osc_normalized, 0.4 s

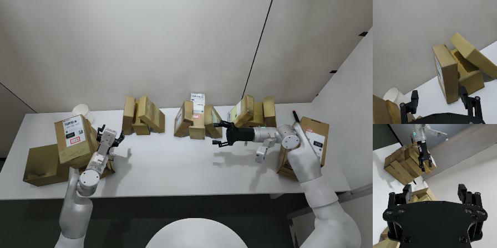R 468 -77 324, 2 100 0, 48 -1 88, 70. L 519 355 252, 95 -3 -31, -16 -89 -42, 70. Camera 105 -3 1030, 50 5 -87, 2 -100 -4

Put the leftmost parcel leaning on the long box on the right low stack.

[0.000, 0.000, 0.000, 0.000, 0.000, 0.000, -0.99, 0.179, -0.061, -0.213, -0.079, -0.037, 0.125, -0.98]
